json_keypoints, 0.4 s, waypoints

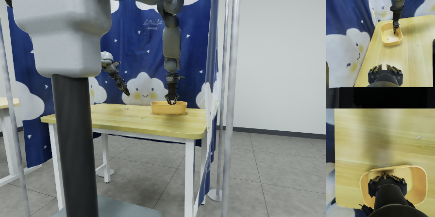R 580 -224 15, 7 1 -100, -17 98 -1, 7. L 606 114 115, 25 -47 -85, -97 -19 -18, 26. Camera -587 -595 265, 92 34 -18, 35 -94 -1
{"right": {"points": [571.7, -224.5, 134.4, 582.2, -237.1, 14.7, 577.4, -210.2, 14.6]}, "left": {"points": [576.6, 170.3, 216.3, 584.1, 109.9, 110.5, 628.3, 118.5, 118.6]}}

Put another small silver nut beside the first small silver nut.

{"right": {"points": [552.3, -211.2, 196.9, 558.8, -220.8, 77.0, 559.3, -200.8, 77.1]}, "left": {"points": [576.4, 170.3, 216.2, 583.6, 109.6, 110.3, 628.6, 118.4, 118.5]}}
